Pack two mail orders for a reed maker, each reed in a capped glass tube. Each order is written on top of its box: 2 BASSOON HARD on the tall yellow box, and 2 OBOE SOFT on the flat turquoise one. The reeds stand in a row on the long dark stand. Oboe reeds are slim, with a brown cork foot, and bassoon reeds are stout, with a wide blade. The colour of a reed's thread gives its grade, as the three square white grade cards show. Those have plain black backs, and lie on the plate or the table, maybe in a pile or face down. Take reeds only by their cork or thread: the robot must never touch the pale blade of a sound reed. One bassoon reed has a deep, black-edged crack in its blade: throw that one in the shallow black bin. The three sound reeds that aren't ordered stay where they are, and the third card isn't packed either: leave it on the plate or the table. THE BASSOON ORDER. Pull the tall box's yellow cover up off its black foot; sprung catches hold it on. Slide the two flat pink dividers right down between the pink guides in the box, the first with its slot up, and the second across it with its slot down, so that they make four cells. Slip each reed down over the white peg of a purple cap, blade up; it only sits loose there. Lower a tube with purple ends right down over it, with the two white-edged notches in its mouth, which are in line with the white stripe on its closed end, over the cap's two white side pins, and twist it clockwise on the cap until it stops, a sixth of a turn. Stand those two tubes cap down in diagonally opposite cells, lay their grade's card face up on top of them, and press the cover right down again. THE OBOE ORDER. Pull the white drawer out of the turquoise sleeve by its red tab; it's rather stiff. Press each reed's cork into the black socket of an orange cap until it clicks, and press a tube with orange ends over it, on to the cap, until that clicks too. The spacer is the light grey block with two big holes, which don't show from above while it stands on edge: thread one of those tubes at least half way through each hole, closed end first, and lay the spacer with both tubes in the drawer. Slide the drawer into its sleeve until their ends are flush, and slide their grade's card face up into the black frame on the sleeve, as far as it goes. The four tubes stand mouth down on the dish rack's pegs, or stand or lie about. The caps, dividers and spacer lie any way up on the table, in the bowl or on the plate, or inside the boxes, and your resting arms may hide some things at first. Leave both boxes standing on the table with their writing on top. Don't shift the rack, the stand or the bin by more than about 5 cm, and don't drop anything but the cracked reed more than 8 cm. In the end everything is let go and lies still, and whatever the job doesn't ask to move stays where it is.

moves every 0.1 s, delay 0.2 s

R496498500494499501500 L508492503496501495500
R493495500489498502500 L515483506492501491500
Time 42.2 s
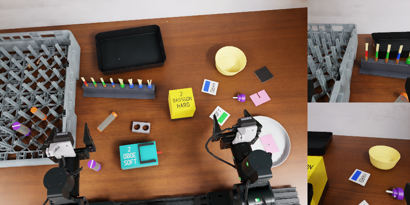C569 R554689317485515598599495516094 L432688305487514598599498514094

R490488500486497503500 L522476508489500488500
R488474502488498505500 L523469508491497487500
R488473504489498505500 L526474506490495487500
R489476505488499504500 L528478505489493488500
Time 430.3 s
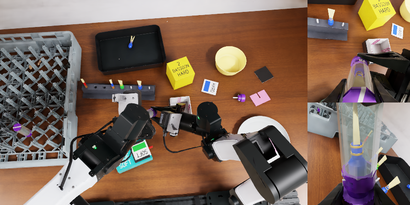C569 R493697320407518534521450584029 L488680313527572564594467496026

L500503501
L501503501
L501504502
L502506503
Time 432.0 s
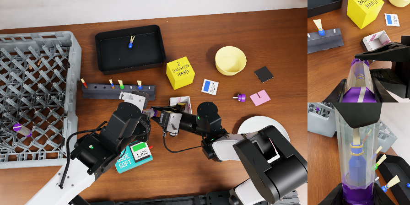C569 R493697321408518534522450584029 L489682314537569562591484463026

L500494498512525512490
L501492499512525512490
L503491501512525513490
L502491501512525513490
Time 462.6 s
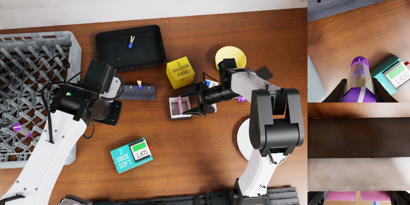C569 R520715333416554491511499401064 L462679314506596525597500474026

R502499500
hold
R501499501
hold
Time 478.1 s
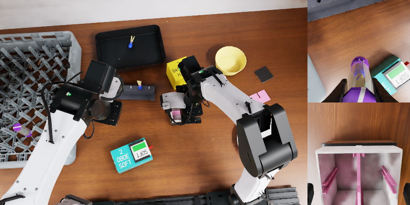C569 R521716329480598498487500599092 L462680314506596525597500474026

R521476513503510505500
R529485514502515506500
R533491513502517507500
R534493513502518508500
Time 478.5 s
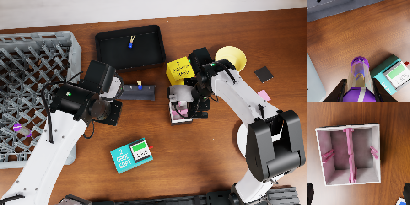C569 R529710333478597501497498600092 L462680314506596525597500474026

R534496511501519508500
R534499506500519508500
R534500504500519509500
R535501502501520509500
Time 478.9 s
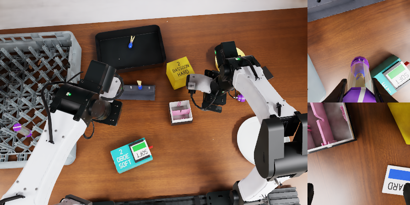C569 R543709339474596509518496598092 L462680314506596525597500474026

R535500501502520509500
R534500499502520509500
R534501498502520509500
R520500496501513507500
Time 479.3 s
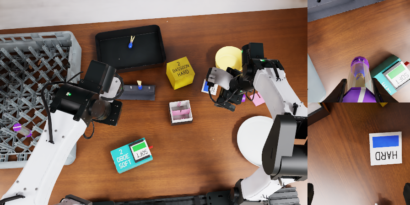C569 R557710342470594518539495592092 L462680314506596525597500474026

R520500494501513507500
R524500495502515508500
R521500494502514507500
R523499493502515508500
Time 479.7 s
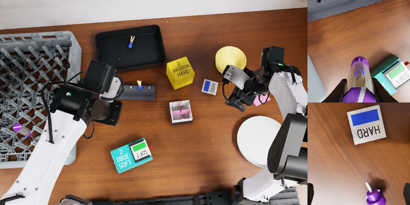C569 R568711343469592524554496584092 L462680314506596525597500474026

R525499492503516509500
R523499493503514508500
R524499491503515509500
R526499490504516509500
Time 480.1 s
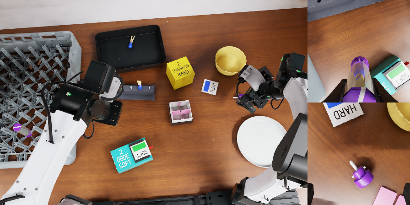C569 R580712342470590532568497573092 L462680314506596525597500474026

R523499490504515509500
R523500488504515509500
R520501489504514508500
R519501489504513508500
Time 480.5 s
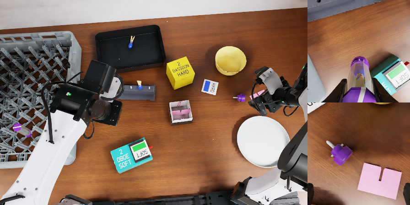C569 R591713340471587540579498561092 L462680314506596525597500474026

R514503490503511506500
R508506491502509506500
R504508492501508505500
R502507493500507505500
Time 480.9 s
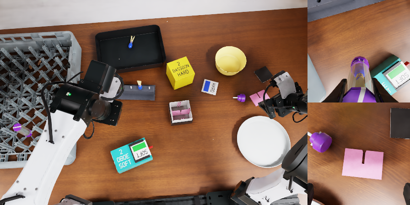C569 R600713338474584547587498550092 L462680314506596525597500474026

R499507493500505505500
R496509495499504505500
R493512497499503504500
R491514498498502504500
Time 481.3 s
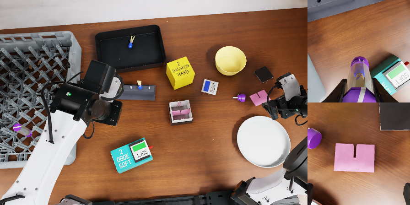C569 R603714338477584549589498545092 L462680314506596525597500474026

R490517497497502504500
R490518496497502504500
R490516495497501504500
R489513494496501504500
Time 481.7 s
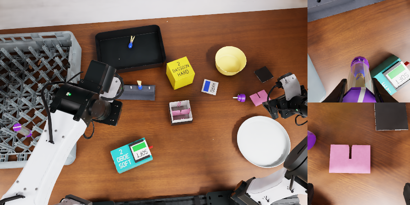C569 R603715339478583551590497544092 L462680314506596525597500474026

R490511494497500504500
R490511495497500504500
R490511495497500504500
R491509496497500503500
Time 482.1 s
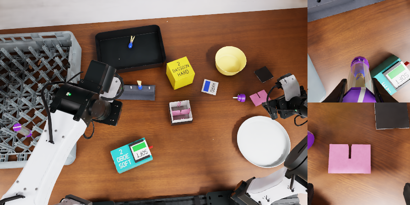C569 R603716339478583550590498543092 L462680314506596525597500474026

R493505498
R496501500
R498501500
hold
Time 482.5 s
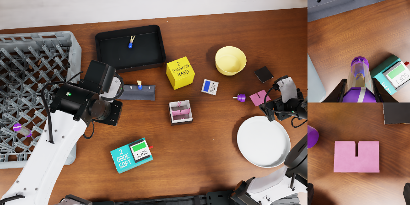C569 R601719337476584548590501543092 L462680314506596525597500474026

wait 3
R499502501500500500495
R498505503500500500495
R497507503500500500493
R497508503500500500495
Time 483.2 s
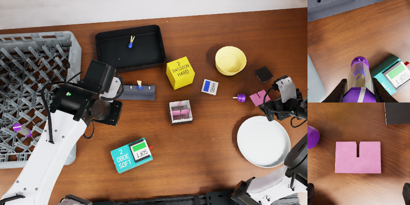C569 R601719338475584548590501543088 L462680314506596525597500474026

R498506502
R498506503
R498506503
R498508503
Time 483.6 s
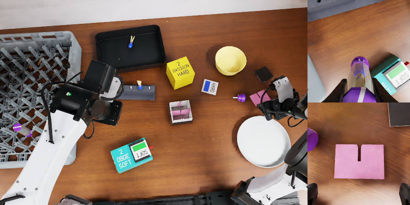C569 R599721339475584549590501544084 L462680314506596525597500474026

R499508502
R499508503
R500508503
R500508504
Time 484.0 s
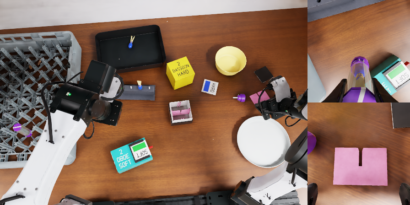C569 R598724340475583549590502544084 L462680314506596525597500474026

R500508503
R500508503
R500508503
R500508503
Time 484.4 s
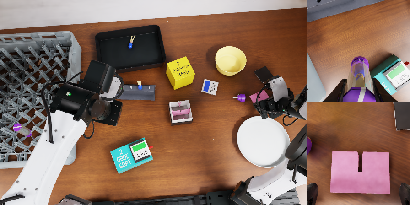C569 R598726342475583549590502544084 L462680314506596525597500474026

R500506502
R501504501
R502502500
R502502500
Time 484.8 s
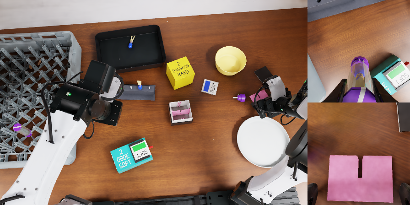C569 R597728343475583549590502544084 L462680314506596525597500474026

R502502499
R502502499
R502502499
R502502500
R502502499
R501502499
R501502499
R501502499
R501502499499501500494
R501501499499501500494
R500501499499501501488
R499501498499500501488
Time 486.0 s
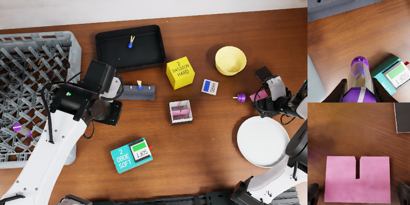C569 R598728343476584549590500543079 L462680314506596525597500474026

R499501498499500501488
R499501499500500500488
R499501499500500500488
R499501498499500501488
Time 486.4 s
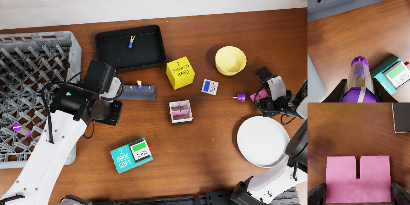C569 R598728343476584549590500543065 L462680314506596525597500474026

R499501498499500501494
R499501498499500500494
R499501499500500500494
R499501499500500500504
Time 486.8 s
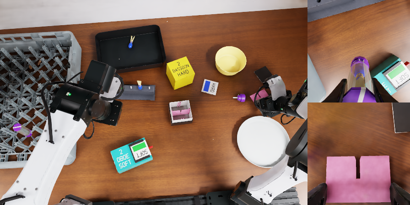C569 R598728343476584550590500543064 L462680314506596525597500474026

R499501498
R499501498
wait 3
R502483504502500499500
R504465509504500498500
R496455511504502503500
R490447517506505505500
R483446523507508509500
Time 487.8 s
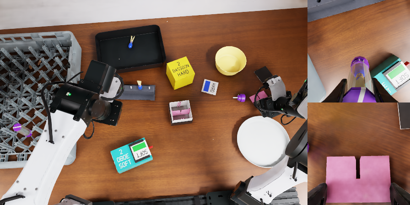C569 R596727340473586544591507542064 L462680314506596525597500474026

R477449524505511513500
R472456521502513517500
R470460519501514519500
R470461519500515519500
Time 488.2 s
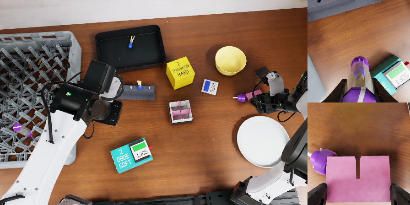C569 R588721341467585541593521531064 L462680314506596525597500474026

R470461518499515519500
R470459519499515518500
R471458519499515518500
R471458518498514518500
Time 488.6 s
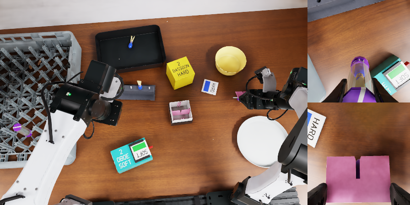C569 R578719341457583536590541512064 L462680314506596525597500474026

R471457518497514518500
R470458517497514518500
R469458516496514517500
R469459514495514517500
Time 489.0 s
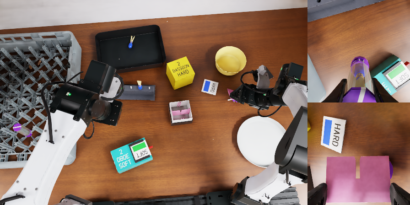C569 R568716341449580530583556492064 L462680314506596525597500474026

R469459514495513517500
R470460513494513517500
R470460512493513517500
R470460511493513516500
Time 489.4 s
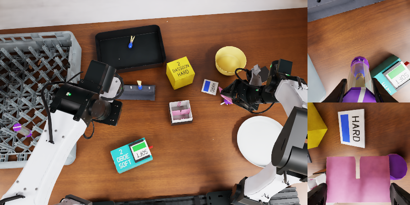C569 R558713340441577524571564470064 L462680314506596525597500474026

R470461510492512516500
R470461509491512515500
R471461510491512515500
R471462509490512514500
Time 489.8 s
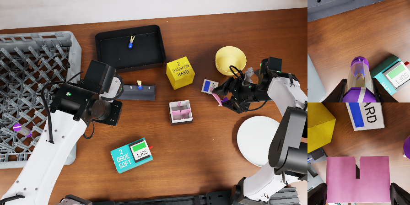C569 R549710338434573517558564449064 L462680314506596525597500474026

R471463507489512514500
R471464506489511513500
R472465505488511513500
R472466505488511513500
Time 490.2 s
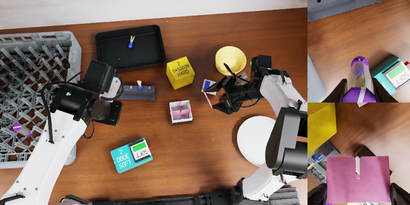C569 R541708336429570510544555429064 L462680314506596525597500474026

R472467505487511513500
R472468503486510512500
R472469503485510512500
R473471503485510511500
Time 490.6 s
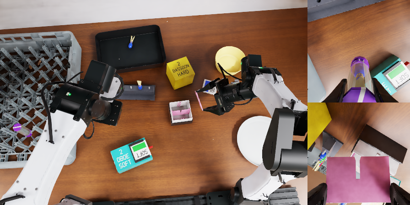C569 R533705333424565503532541415064 L462680314506596525597500474026

R473474502484509511500
R474477501483509510500
R476481502484508509500
R481482504488507508500
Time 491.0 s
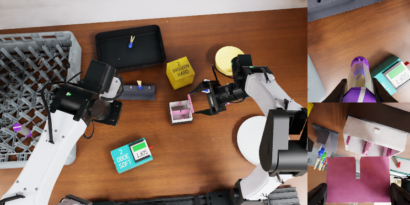C569 R526703330421561496522522405064 L462680314506596525597500474026

R486486506494505507500
R490488508499503506500
R492491508502501506500
R493493508503500506500
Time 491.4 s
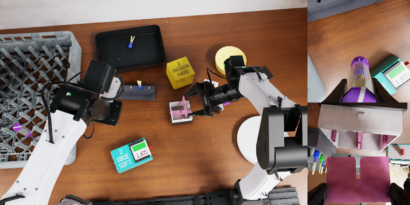C569 R522704328419558491516507402064 L462680314506596525597500474026

R493494507503500506500
R493494506504500506500
R493494505504500505500
R493492504503500505500
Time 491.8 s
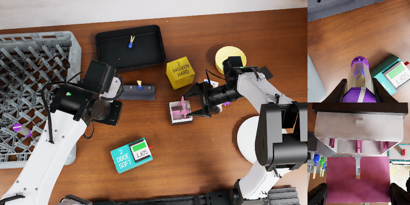C569 R522706329419558491515506401064 L462680314506596525597500474026

R493490504503500505500
R494489504504500505500
R495489504504499505500
R495489504504499505500
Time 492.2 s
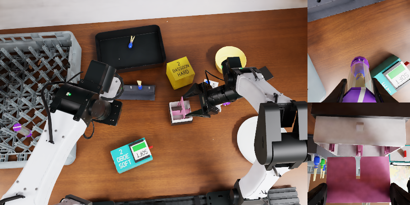C569 R521707329419557491514505401064 L462680314506596525597500474026

R495488505505499505500
R495489505505499504500
R497491504505499503500
R498492503504499502500
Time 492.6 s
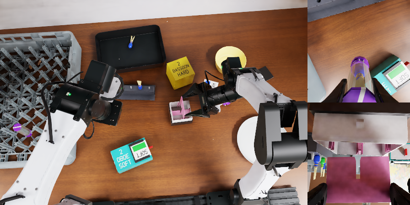C569 R520706329417555491514505401064 L462680314506596525597500474026

R499493503503500501500
R500494503503500501500
R500495503503500500500
R501495503
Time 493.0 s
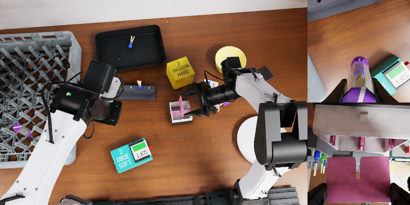C569 R520705329416554491514506401064 L462680314506596525597500474026

R501496502
R501497502
R501499502
hold
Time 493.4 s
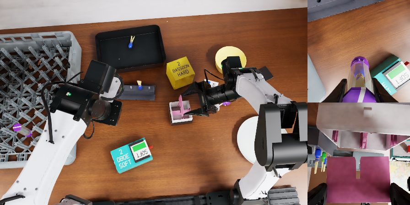C569 R520704329416554492514508401064 L462680314506596525597500474026

hold
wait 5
R500503499500501498500
R500505499499501497500
R501507496498501497500
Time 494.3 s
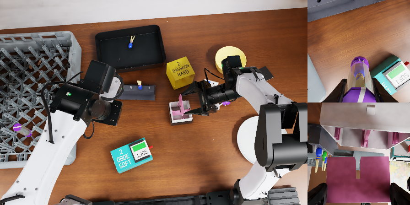C569 R520704330416554493514510402064 L462680314506596525597500474026

R500509493496501498500
R500510492496501499500
R500511490495501499500
R500511489494501499500
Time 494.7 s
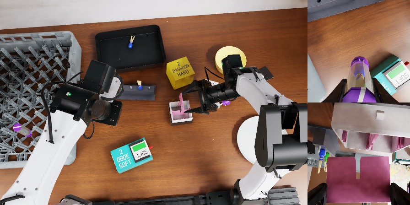C569 R520704332417555495514513402064 L462680314506596525597500474026

R500510489494501499500
R499509489494501499500
R499509489494501499500
R500509489494501499500
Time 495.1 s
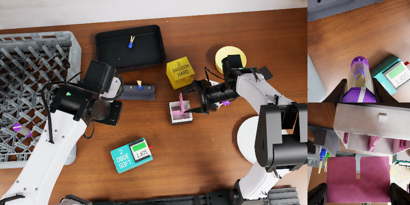C569 R520705332417556495514513402064 L462680314506596525597500474026

R499506492495501500500
R499503495
R499502497
hold
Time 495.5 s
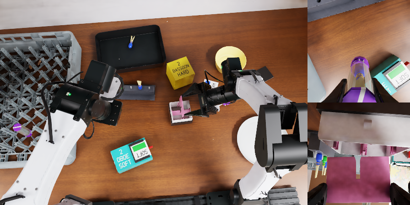C569 R520707329417556494513508401064 L462680314506596525597500474026

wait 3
R500501499
R500502498
R500503498
R500503498
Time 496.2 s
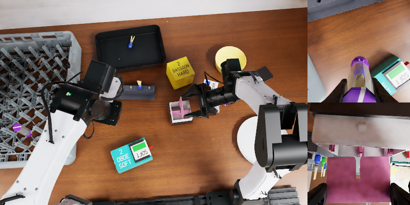C569 R520708328417556493513508401064 L462680314506596525597500474026

R500503499
R500503499
R500503499
R500504499
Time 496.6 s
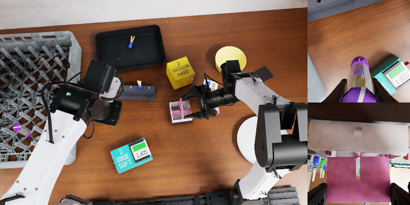C569 R520709328417556493513508401064 L462680314506596525597500474026

R500504499498500500500
R500505500496500500500
R500507501494500499500
R500509503492500499500
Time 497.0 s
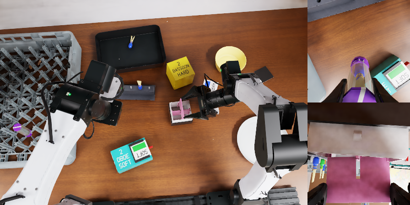C569 R520709328417556494513508401064 L462680314506596525597500474026

R500511504492500499500
R500511507494500499500
R500507507496500499500
R500507507
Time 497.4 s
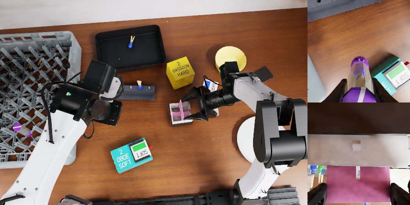C569 R520712327418556490513502401064 L462680314506596525597500474026

R500509506
R500508506
R500507505
R500505505
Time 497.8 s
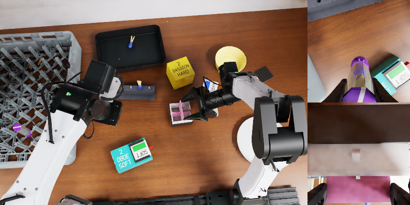C569 R520713327418556489513499401064 L462680314506596525597500474026

R500505506
R500505506
R500505506
R500503505
R500501504
